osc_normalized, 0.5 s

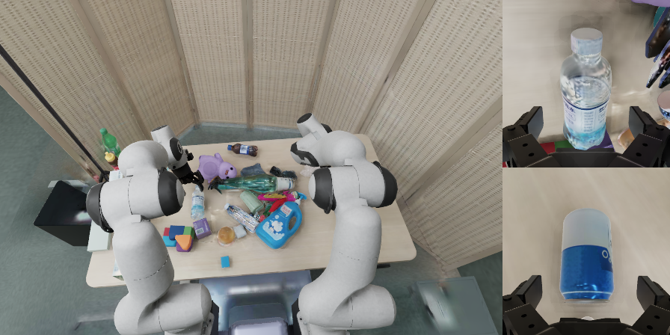R 608 -388 89, -22 -52 -83, -93 37 1, 85. L 500 274 85, -40 -27 -88, 9 -96 25, 79. Camera -85 -1 1151, 55 0 -83, -2 -100 -2

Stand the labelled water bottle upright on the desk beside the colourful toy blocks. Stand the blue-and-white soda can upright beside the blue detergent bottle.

[-0.046, -0.119, -0.201, 0.003, -0.009, 0.004, -1.00, -0.094, -0.065, -0.211, 0.006, -0.001, -0.003, -0.74]
